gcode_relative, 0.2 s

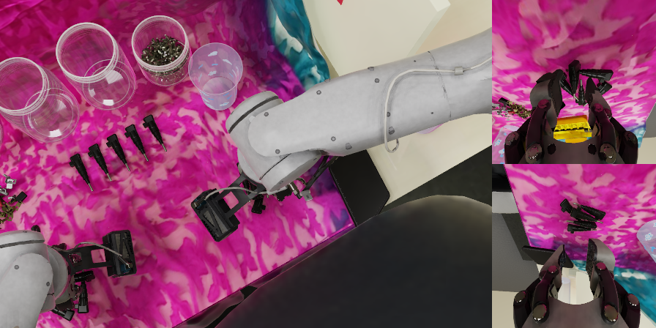R 326 -85 112, -1 1 -100, 99 12 -1, 30. L 343 261 34, 0 -1 -100, -96 29 0, 29. Camera 195 22 1050, 17 -10 -98, -49 -87 0

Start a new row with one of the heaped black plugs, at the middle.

T1 G91 G1 X0.0 Y-0.7 Z-0.7 A-0.2 B-0.1 C8.6 S29.5
T2 G91 G1 X0.6 Y0.6 Z-4.0 A0.2 B0.0 C-0.2 S26.5
